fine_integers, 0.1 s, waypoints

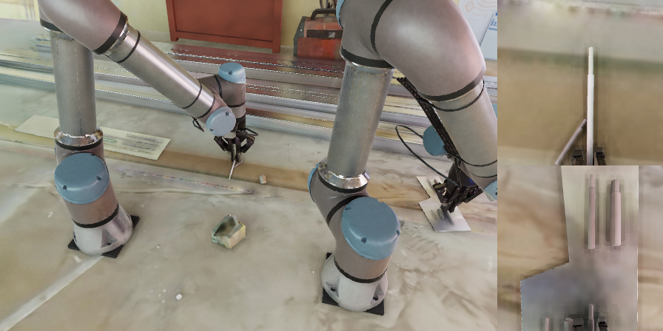R 287 -584 25, 0 0 -100, 25 -97 -1, 13. L 381 63 16, 0 -1 -100, -7 100 -1, 12. Camera -533 -204 795, 74 18 -65, 23 -97 0
28740,-58414,2491,-31101,-4030,60,1315,38075,6317,1551,1025,-31372,99,1154

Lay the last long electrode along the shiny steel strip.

30684,-57166,5125,-30931,-5497,71,2373,37998,6419,1415,1011,-31356,-21,19
